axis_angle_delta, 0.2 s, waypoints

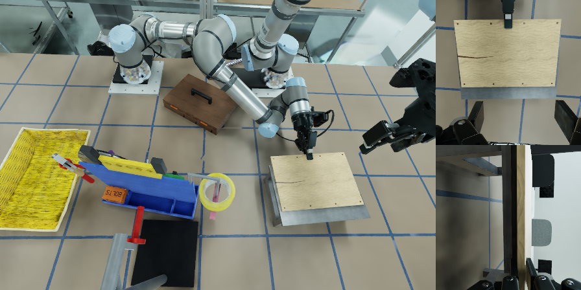R 530 395 139, 97 8 -25, 24 2 97, 12. L 640 413 412, 0 0 -100, -8 100 0, 76. Camera 860 13 813, -48 5 -87, 1 100 5

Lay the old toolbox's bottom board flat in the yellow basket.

right position: 0.0 -0.6 4.5; rotation: 0.46 -0.87 0.18 0.1; gripper: 0.0
left position: 0.0 0.0 0.0; gripper: 7.6
